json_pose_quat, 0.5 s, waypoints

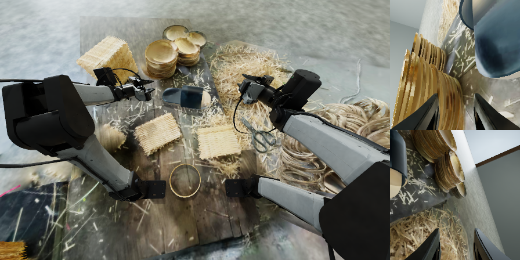R 403 -192 282, 80 55 -21, 40 -25 88, 34. L 488 223 167, 58 -75 -32, -47 2 -88, 36. Camera 57 7 631, 36 -1 -93, -1 -100 1
{"right": {"position": [0.403, -0.192, 0.282], "rotation": [0.161, 0.506, 0.592, 0.606], "gripper": 0.034}, "left": {"position": [0.488, 0.223, 0.167], "rotation": [0.082, -0.399, 0.709, -0.575], "gripper": 0.036}}

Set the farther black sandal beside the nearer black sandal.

{"right": {"rotation": [0.161, 0.506, 0.593, 0.605], "gripper": 0.035}, "left": {"position": [0.499, 0.112, 0.152], "rotation": [-0.047, -0.351, 0.738, -0.575], "gripper": 0.035}}
